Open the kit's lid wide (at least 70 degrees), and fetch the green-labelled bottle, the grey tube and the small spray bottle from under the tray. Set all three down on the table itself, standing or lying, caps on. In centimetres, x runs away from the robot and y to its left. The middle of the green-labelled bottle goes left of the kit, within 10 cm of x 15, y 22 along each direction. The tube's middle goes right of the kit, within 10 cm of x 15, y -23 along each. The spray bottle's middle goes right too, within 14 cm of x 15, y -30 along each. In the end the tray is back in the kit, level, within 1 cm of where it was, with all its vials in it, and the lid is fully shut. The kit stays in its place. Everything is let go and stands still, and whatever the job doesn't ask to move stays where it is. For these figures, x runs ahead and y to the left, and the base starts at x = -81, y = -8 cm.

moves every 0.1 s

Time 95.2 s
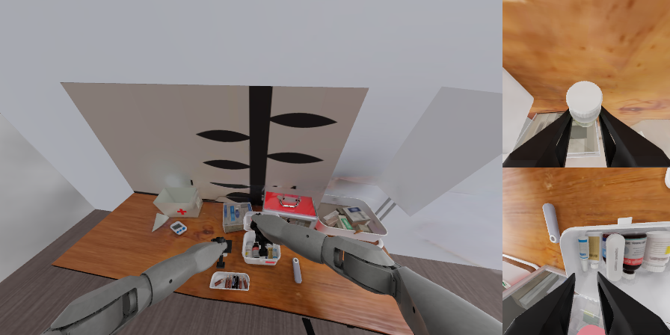C536 R529712353536593495408536512035e586623290 L460733360501592540400500500040e406628261 E500536

R503499500
R498498499
R498498499
R498499500
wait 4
R502507499500499500500 L500503499
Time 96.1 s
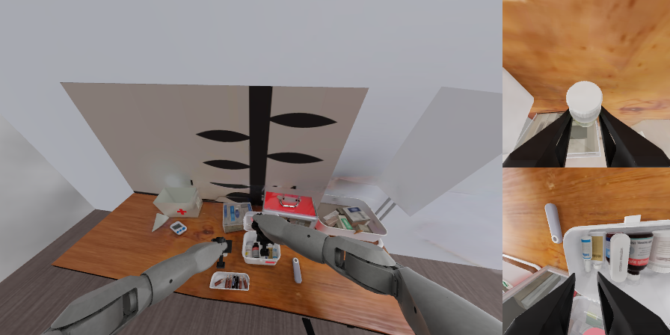C536 R530712353536593495408537512035e587623290 L460733360501592540400501501040e406628261 E500536

R504514499 L500507499
R507526497500498500500 L500509499
R509532496500497500500 L501508499
R508527495 L502506499
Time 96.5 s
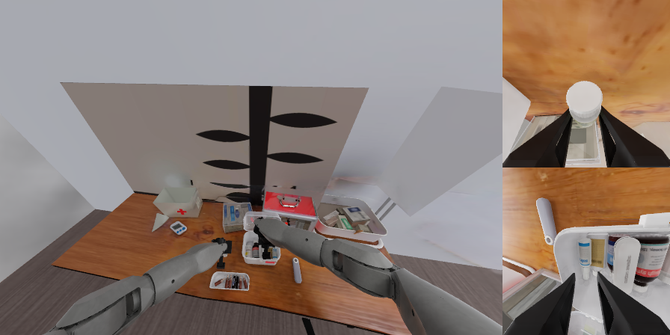C536 R533722353536593496407536510035e585625288 L460736360501591541400501500040e408629261 E500536

R506521495499498499500 L501504499
R505517499 L500503499
R503515500 L500502500
R502509500
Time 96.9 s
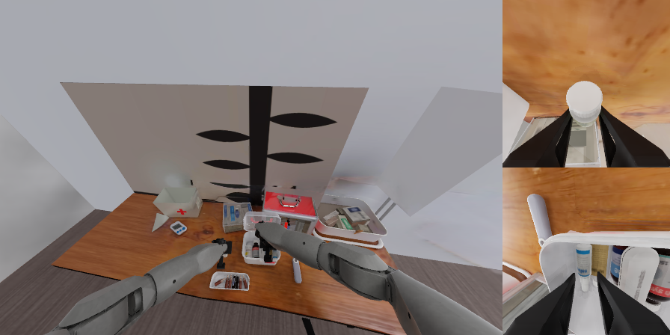C536 R534728352536593496407537509035e583626287 L460737360501591540400501500040e409630261 E500536

R503508497 L501502499
R503508498 L501502499
R503508499 L501503499
R502506499 L501502499
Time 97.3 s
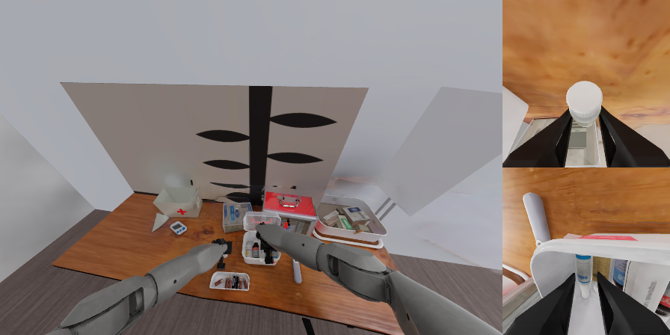C536 R536731352537593496407537509035e582627287 L460738360501591541400501500040e409630261 E500536

R501505499
R501506499 L501501499
R503507499 L500502499
R503507498 L500502499
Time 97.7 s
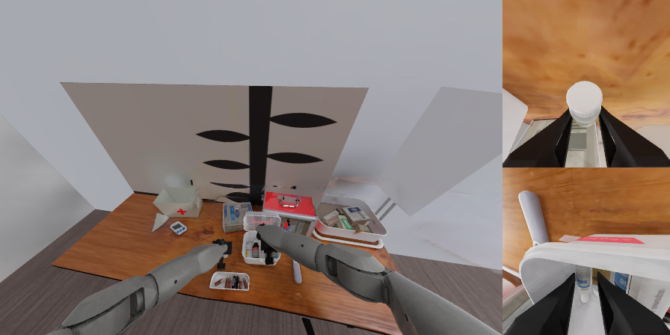C536 R536733352536593496407537509035e581627286 L460739360501591540400501500040e410630261 E500536

R501504498500499500466 L501501500500500500519
R501502499500499500466 L501500500500500500519
R500501499499500501475 L501499500500500500518
R500501498499500501476 L500499500500500500505
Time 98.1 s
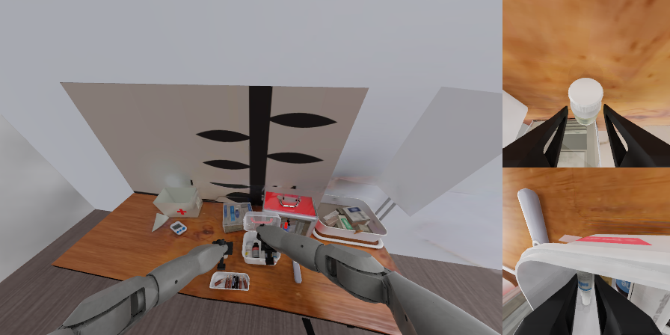C536 R537733352537593496407537508025e581627286 L460739360501591540400501500057e410630261 E500536

R500501499500500500476
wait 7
R499498499 L500493500
R498496500 L500487500
R496489502 L501471499500499499500
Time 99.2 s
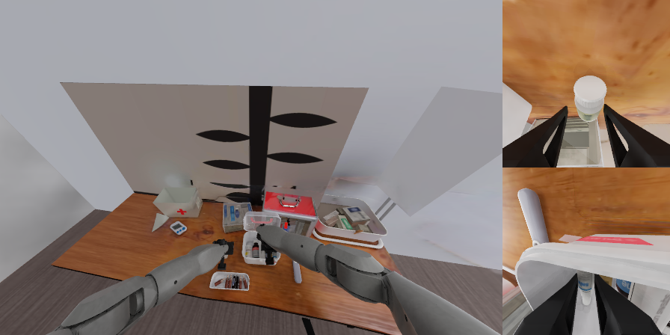C536 R537733352537593496407537508025e581627286 L462737359501591540400501501057e409630260 E500536

R494483503 L498460498
R492473505 L495465488499488496496
R493465510 L494478476497478494500
R495455511 L498496463495475492493
